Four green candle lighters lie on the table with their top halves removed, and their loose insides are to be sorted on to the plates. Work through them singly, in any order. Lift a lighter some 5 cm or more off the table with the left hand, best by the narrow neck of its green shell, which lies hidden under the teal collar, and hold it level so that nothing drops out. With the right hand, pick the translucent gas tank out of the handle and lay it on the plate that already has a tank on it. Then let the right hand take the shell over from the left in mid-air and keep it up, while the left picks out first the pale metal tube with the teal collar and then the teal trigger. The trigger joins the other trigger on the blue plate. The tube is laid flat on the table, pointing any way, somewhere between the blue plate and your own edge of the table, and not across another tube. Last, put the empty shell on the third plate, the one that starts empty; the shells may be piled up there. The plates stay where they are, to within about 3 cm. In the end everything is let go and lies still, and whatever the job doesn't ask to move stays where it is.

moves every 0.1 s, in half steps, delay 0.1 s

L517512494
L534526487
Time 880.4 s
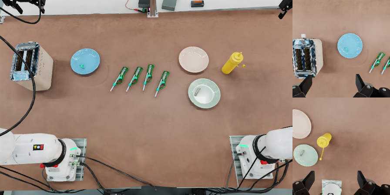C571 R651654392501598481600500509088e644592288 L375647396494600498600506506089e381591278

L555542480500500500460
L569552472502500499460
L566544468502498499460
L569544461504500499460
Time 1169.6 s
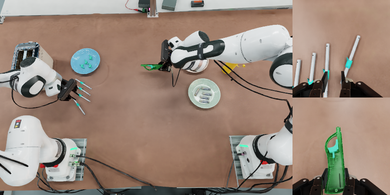C571 R516744384447585504507500600038e614617319 L390750338524596488451501413044e327610270

L586450529495488495500
L568464524495490495500
L571468527494490493500e501510535
L576468530494490493500e502510541
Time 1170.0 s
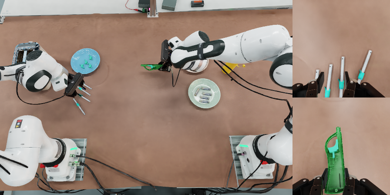C571 R516744384447585504507500600038e614617319 L400744342525596489455502411046e329609273

L586464536494488491500
L574468530494490493500
L576468532494490493500
L579470533494488493500
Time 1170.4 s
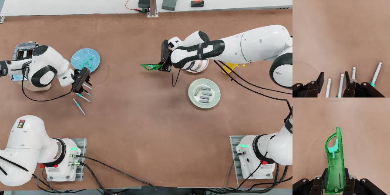C571 R516744384447585504507500600038e614617319 L410741347528595490460502408046e330611279

L586470537494488493500
L572474531495490495500
L577476534496490493500
L580478537496488493500
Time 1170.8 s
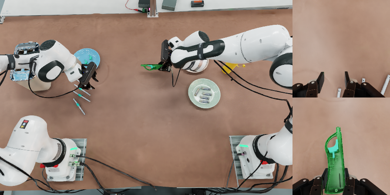C571 R516744384447585504507500600038e614617319 L421737351530595490464502407046e333611286

L585478542496486493500
L571482535496488493500
L576482536496488493500
L580482539496488493500
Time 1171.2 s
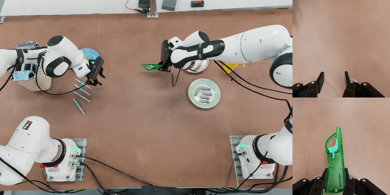C571 R516744384447585504507500600038e614617319 L432735356533594491469502405046e337612293

L588480543496486493500
L574482537497488495500
L578482538497488495500
L580482539496488493500
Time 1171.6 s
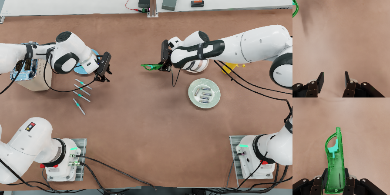C571 R516744384447585504507500600038e614617319 L444733362535593492475501403046e343612300

L588480543498486492500
L574482537498490492500
L579482535496488493500
L582482538496488493500
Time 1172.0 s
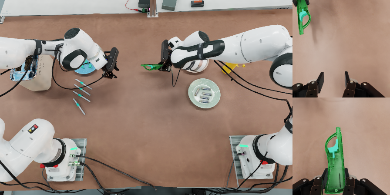C571 R516744384447585504507500600038e614617319 L454731367537593494480502402046e350614306

L592482544496486491500
L579484535496488493500
L584486536496488491500
L586486537496488491500
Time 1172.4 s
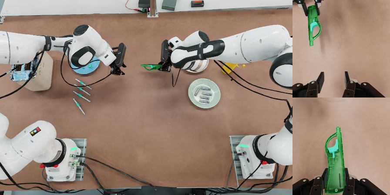C571 R516744384447585504507500600038e614617319 L465730372539592496486502401046e357615312

L592484544496486491500
L578486538496488491500
L584486536496488491500
L584486536497488490500
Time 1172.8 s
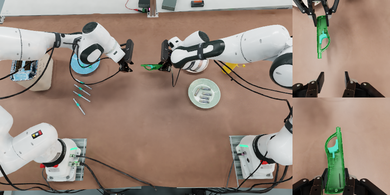C571 R516744384447585504507500600038e614617319 L476730376542591497491501400046e364618317

L584488536497488490500
L579488533498490492500
L556488525497492495500
L549488522497494495500
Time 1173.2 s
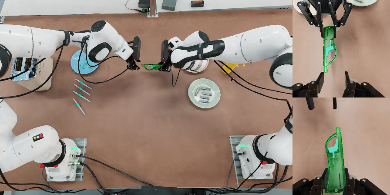C571 R516744384447585504507500600038e614617319 L486730380543590499495501400046e369620320

L540490520497494495500
L538492517497494495500
L537492515497494495500
L535492514498494494500
